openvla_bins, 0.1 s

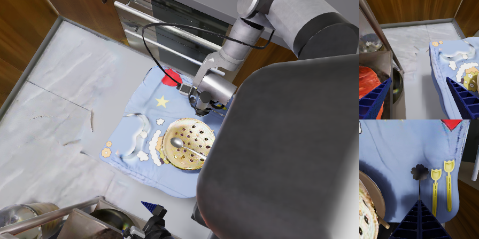R 99 -56 1057, -7 14 99, 42 -89 16, 3. L -147 313 845, -66 -33 67, 55 -82 14, 103. Camera 1093, 0 -18 -98

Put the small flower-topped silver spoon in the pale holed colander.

123 138 117 127 132 127 0 128 128 128 128 128 128 255
